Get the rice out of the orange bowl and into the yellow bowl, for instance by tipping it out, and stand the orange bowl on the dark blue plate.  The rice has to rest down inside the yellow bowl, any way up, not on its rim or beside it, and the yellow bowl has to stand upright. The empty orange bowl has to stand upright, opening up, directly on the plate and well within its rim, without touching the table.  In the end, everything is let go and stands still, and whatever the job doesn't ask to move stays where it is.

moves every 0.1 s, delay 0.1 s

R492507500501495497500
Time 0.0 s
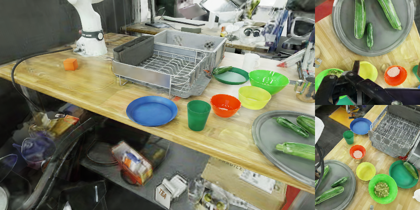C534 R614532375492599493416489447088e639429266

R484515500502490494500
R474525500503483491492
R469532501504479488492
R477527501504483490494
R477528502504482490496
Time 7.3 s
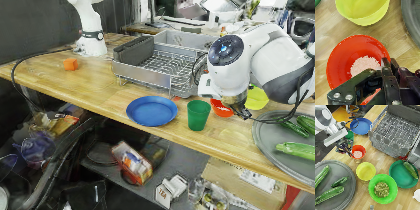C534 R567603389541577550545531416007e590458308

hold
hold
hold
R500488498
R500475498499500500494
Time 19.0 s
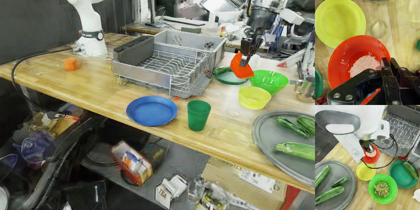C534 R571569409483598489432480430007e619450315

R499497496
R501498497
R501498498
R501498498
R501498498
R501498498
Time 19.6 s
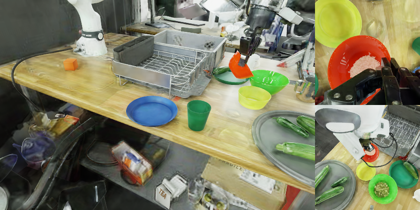C534 R570569408482598488432479429007e619450315

R501499498
R501500498
R502501498
R502501498
R502501498
R502501499
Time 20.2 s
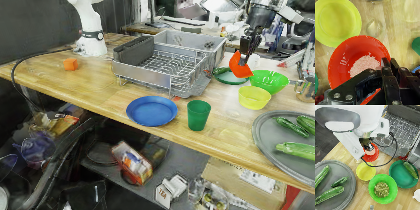C534 R570568408483598488432479429007e619450315

hold
hold
hold
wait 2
R502500502503501507493
R505501503506502513493
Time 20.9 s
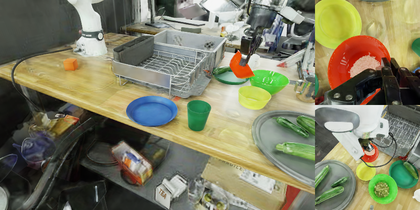C534 R571568408482598488432479430007e620449314

R509502503510503518493
R514503502512504521493
R515504499513505521493
R514505498514505521493
R513508497515505521493
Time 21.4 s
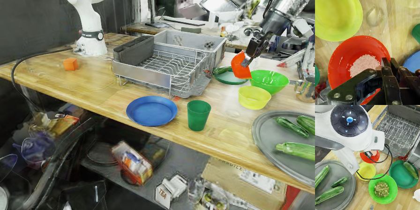C534 R574570409457590502435471430007e626446312

R512510497515504520493
R513511497515504520493
R513512498515504520493
R512512501515505521493
R511513503515505522493
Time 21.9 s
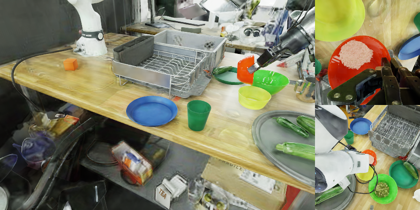C534 R579575406435573521438466429007e636446312

R509512504514503523493
R507508504512501523494
R504504507510500519493
R502500508509500518493
R499496508508500517493
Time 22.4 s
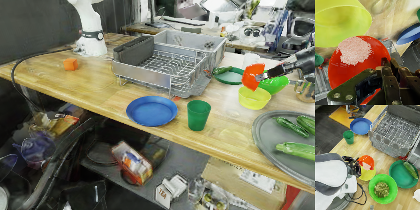C534 R585580404422553532444463426007e647450316

R499495507508500517493
R499495507506500514494
R501496507506501514493
R502497507506501515494
R501497507506501513494
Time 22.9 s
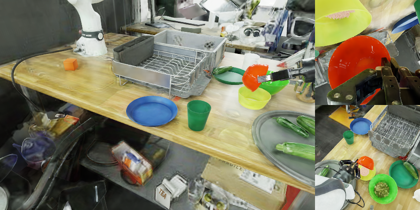C534 R586580403415539534451459423007e653454318

R501497508504501509494
R500497510503501506494
R498495511503501505494
R497493511503500504494
R497493512503500504494
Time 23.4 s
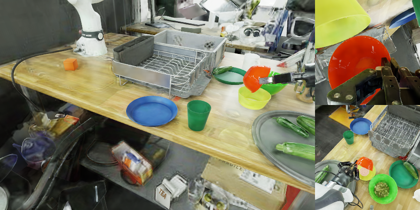C534 R586580403413533535453458422007e657457319

R499495511502501503494
R499498509
R499500505
R499501502
hold
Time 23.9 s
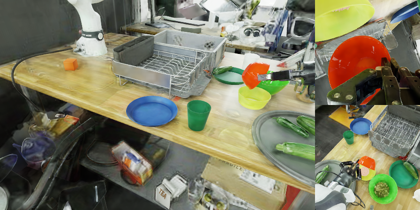C534 R586579405412530537453459422007e657458320

hold
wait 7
R499490498496498495494
R498480497493496490493
R492471492490493483494
R486464486487490477494
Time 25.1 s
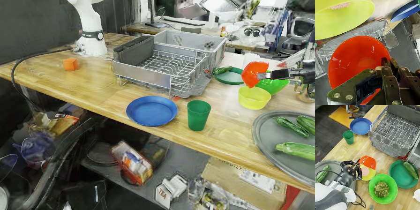C534 R586576406413534535453458423007e654455318

R478464479487488474494
R473467474488488472494
R470474469490487472494
R470481468491487472494
R470488469494487473494
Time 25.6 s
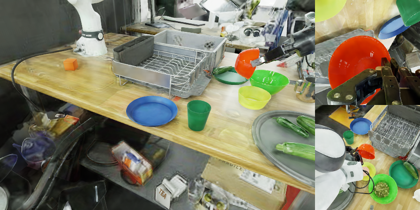C534 R573564401422561514455461419007e640444308

R470492472496487473493
R470496475499487474494
R469497478501486474494
R468498482504486475494
R466498486506486476494
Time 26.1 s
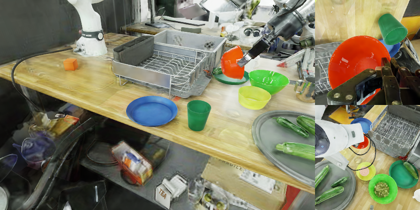C534 R558562390443582498463472411007e629440302

R465499490508487477494
R464500492509487477494
R463502495511487478494
R461504497512488479494
R460507500513488479494
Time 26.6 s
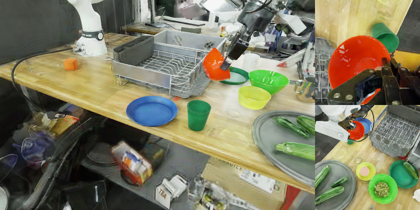C534 R544562383468595498477490403007e620440300

R458510502513488480494
R457513504513488480494
R457516505513489480494
R458518507513489479494
R458519509513490478494
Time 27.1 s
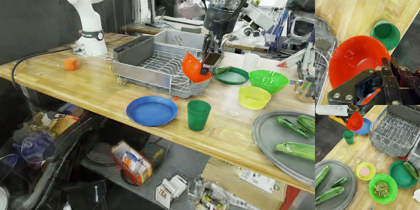C534 R528565380492599510494509401007e609444301

R458521512514490478494
R457522514514491478494
R458526516515491477494
R458529518515491477494
R459533520515491476494
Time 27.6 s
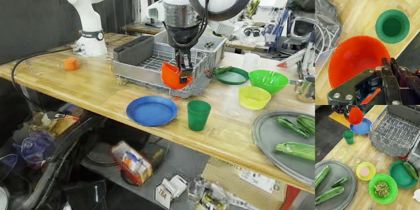C534 R515571379516596525513522403007e593454303

R460536522515492476494
R464541524515492476494
R467544525514492476494
R473546525513492477494
R477543524511492480494
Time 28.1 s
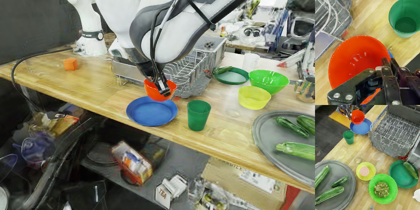C534 R505585382539584538531527409007e575474304

R482534522509494484494
R486527520507496490494
R489520518506497494494
R491516516505497497494
R493513514505498497494
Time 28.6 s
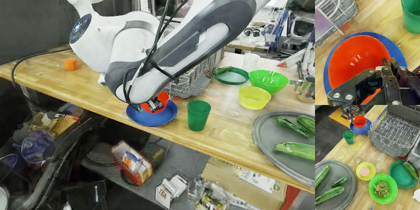C534 R501596385546577543538526411007e566492304

R494511511505498497494
R495508509504498497494
R496508508504498497494
R496508507504498498494
R497509507504498498494
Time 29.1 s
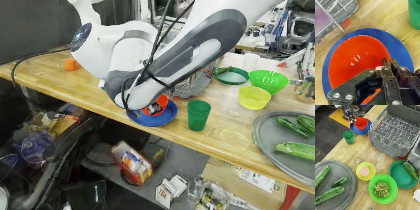C534 R501600386547577543538526411007e565496305

R497509506504498498494
R497507506504498498494
R496505506505498498494
R496503506505498498494
R497503506504498498494
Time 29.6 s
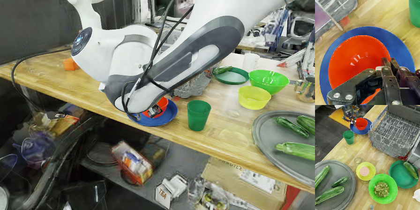C534 R501601386547577543538526411007e565498305

R497503506504498498494
R497503506504498498494
R497503505504498498494
R498502503503499499494
R499502502
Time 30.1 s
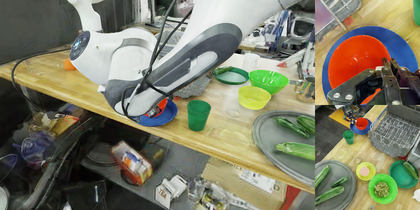C534 R500602388547575547541528413007e564500304

hold
hold
hold
R502501499
R502501499
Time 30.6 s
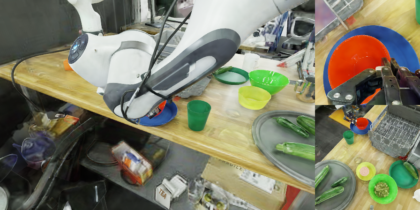C534 R499602388547574547541529413007e564501304

hold
hold
hold
hold
R501500499499500500533
R501500498499500500533
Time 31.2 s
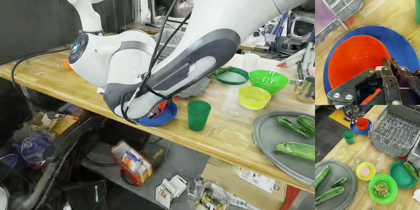C534 R500602388547574547540530413009e564501304

R498495496499500500531
R494490493499500500523
R485477485499499500514
R478465478500499500505
R475446474500500500540
